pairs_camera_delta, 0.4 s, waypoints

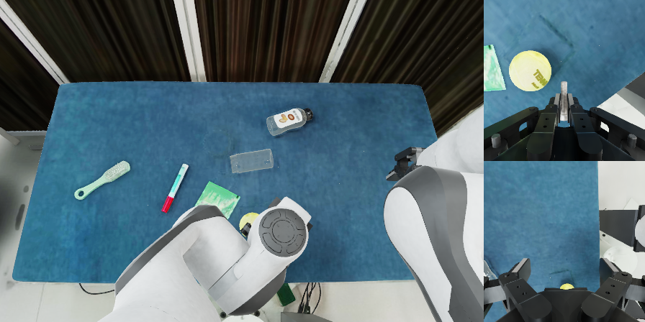R 279 75 590, -2 37 93, -6 93 -37, 85. L 51 204 763, -2 32 95, 77 61 -19, 8. Camera 880, 1 -36 -93

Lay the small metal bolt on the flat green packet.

L: position x=-84 y=-87 z=+23 rotation rx=+2.9 ry=+0.1 rz=+0.0 grip=-8
